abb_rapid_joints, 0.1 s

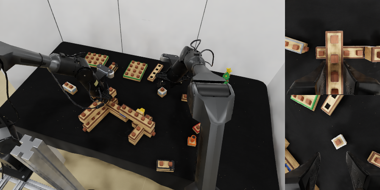R joints 18 129 -102 21 56 -21, 454 -101 95, 11 36 -93, 48 -83 -27, 51. L joints -36 97 -54 10 36 -25, 294 129 97, 24 -7 -97, -28 -96 0, 31. Camera -133 -193 736, 60 20 -77, 32 -95 0
T_ROB_R: MoveAbsJ [18.2,128.9,-101.5,20.8,56.3,-21.0], vmax, fine, tool0;
T_ROB_R: g_MoveTo 51.2;
T_ROB_L: MoveAbsJ [-35.9,97.3,-54.3,10.2,35.9,-25.5], vmax, fine, tool0;
T_ROB_L: g_MoveTo 31.1;

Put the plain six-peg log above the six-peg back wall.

T_ROB_R: MoveAbsJ [19.6,130.3,-104.8,16.2,57.5,-29.1], vmax, fine, tool0;
T_ROB_R: g_MoveTo 52.0;
T_ROB_L: g_MoveTo 0.0;
